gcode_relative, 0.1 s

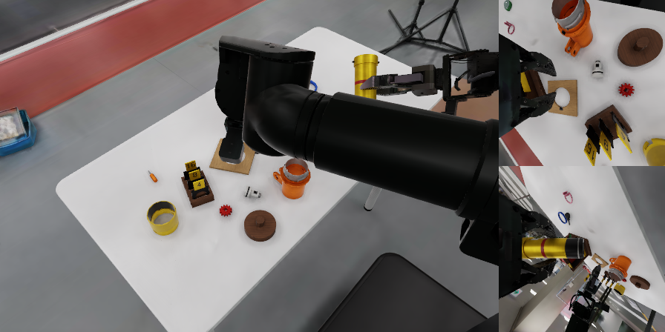R 387 -190 210, 84 32 -44, 5 76 65, 54. L 549 76 56, 14 -22 -97, 85 53 0, 45. Camera 73 535 789, 45 -44 -77, -70 -71 0

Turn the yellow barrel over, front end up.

T1 G91 G1 X2.4 Y-1.2 Z-5.4 A-3.1 B-2.6 C0.2 S12.7
T2 G91 G1 X0.8 Y-0.7 Z0.6 A0.0 B-0.1 C-0.1 S43.3
